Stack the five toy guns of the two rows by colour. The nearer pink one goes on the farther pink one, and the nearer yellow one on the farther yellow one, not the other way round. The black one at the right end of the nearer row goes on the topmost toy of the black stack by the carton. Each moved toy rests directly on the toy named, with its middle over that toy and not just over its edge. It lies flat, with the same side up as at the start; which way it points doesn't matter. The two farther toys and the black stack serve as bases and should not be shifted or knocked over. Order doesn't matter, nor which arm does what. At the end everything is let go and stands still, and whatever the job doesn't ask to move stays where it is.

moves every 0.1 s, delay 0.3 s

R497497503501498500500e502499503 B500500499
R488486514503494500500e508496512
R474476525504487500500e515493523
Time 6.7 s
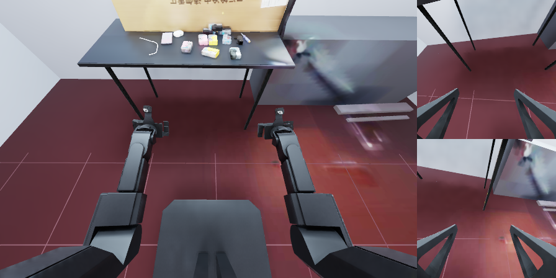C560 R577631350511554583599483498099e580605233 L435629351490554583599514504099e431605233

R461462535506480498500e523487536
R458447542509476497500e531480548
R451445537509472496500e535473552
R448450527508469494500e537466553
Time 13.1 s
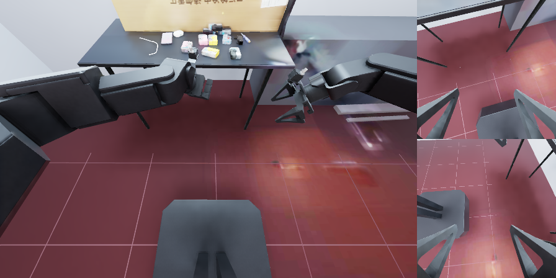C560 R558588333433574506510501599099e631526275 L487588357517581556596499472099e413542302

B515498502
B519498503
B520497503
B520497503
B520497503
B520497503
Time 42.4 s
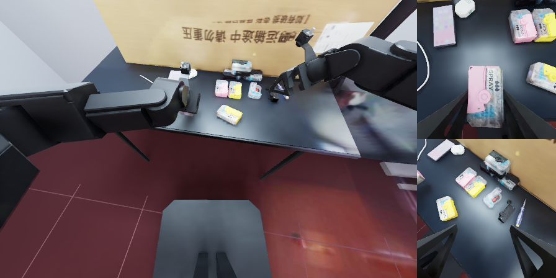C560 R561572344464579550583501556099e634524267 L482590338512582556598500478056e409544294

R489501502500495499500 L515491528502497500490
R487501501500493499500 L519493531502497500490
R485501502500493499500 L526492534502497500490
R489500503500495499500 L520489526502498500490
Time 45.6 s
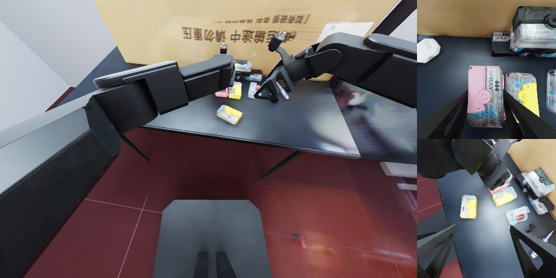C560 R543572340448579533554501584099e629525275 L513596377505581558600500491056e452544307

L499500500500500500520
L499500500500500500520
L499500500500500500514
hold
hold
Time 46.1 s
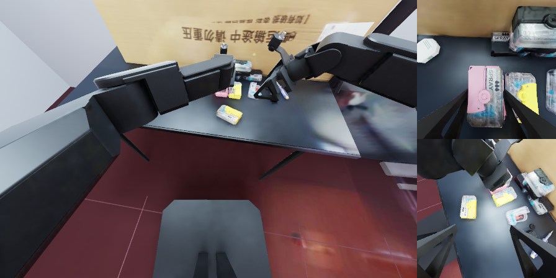C560 R543572340448579533554501584099e628525275 L513596377505581558600500491067e452544307

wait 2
L499492503
L500484505
L500476508
L500469512
L490465509503501500500
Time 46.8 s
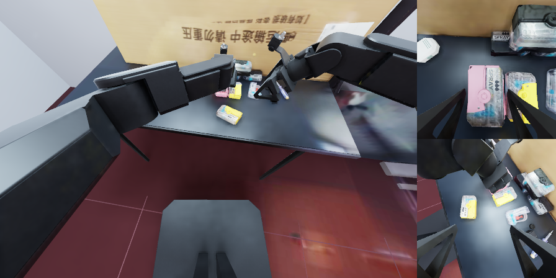C560 R543572340448579533554501584099e628525276 L513596376505582557600500491074e452544307

L480465503502502500500
L480474502
R494506499500500500480 L472482508503502500500
R487512498500500500480 L470489506502505500500
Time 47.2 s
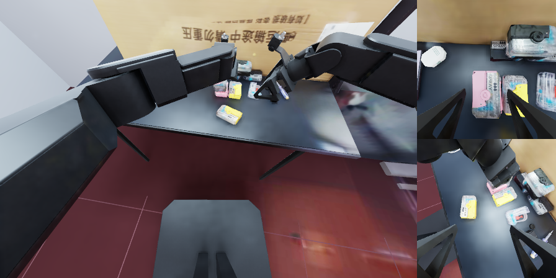C560 R543572340448579533554501584099e628525276 L512588378506582557599500489074e450539308

R480517495499499500490 L460490507502504500500
R485514493 L466490508
R480521490497498500500 L469490507502501500500
R475529489497499500500 L472489506502505499500
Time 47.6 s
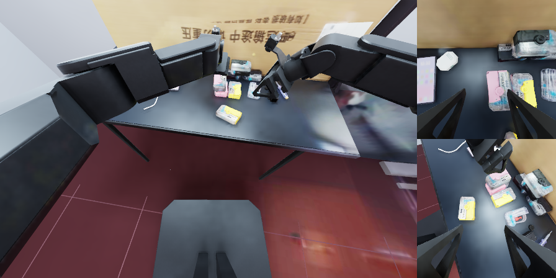C560 R541573342449579535555499583077e627525277 L503584379509581557599500483074e439537308

R467535486496498500500 L463488507502504499500
R477527486496498500500 L464490508
R481522488497498500500 L467490507502501500500
R484521492 L473489506502504499500
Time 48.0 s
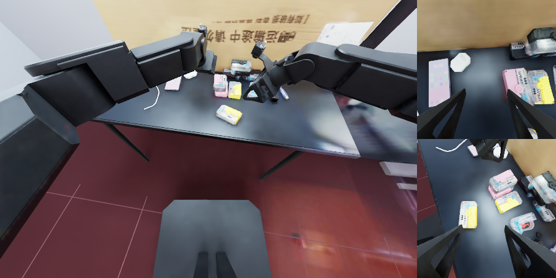C560 R534579342450579535555498583078e622529282 L491583380513581557597500478074e428536305

R481524489 L468489507502502500500
R485524489497499500500 L467489507502501500500
R492518492 L479490506
R495515495 L483489507
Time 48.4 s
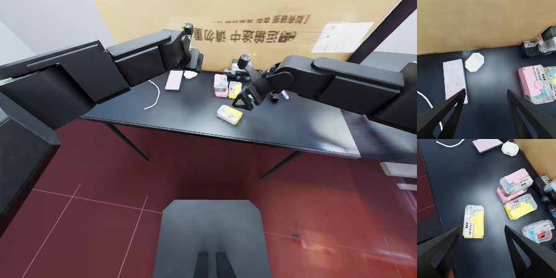C560 R526585340450580534554498584078e617533286 L480582382516581557596500474074e419535301

R496515495 L486490506502501500500
R495516494 L483489506
R495515493 L480489507
R496513494 L484489507501499500500
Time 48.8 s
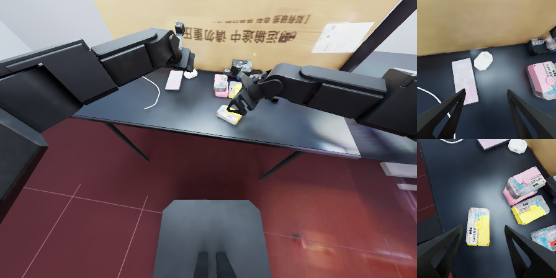C560 R522589339450580533553498585078e615536288 L474582382518580557596500470074e413534299

R497513494 L487489507
R497513495 L485489507502499500500
R497514494 L484489507
R498512494 L486490506
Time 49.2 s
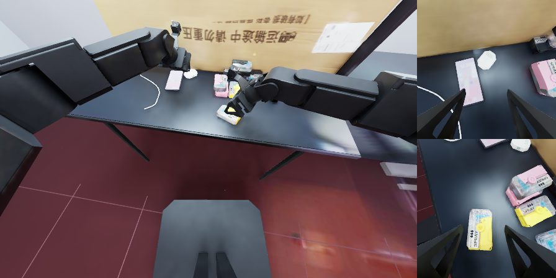C560 R520591338450580533553499585078e613537289 L470582382519580556595500469074e411533298

R499510494 L491490506
R500509495 L494489505
R500509495 L494489505
R500509495 L494489505
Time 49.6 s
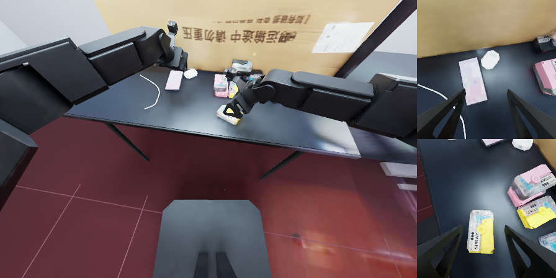C560 R520593338450580533553499585078e612538289 L467581383518580557595500469074e410533297

R500507496 L494490505
R500503498 L495492504
L496497502
L498499501
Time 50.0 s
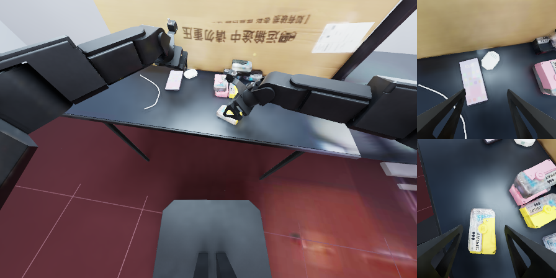C560 R520594337450581532554500584078e612539289 L467580383518580557595500469074e409532297

hold
hold
hold
hold
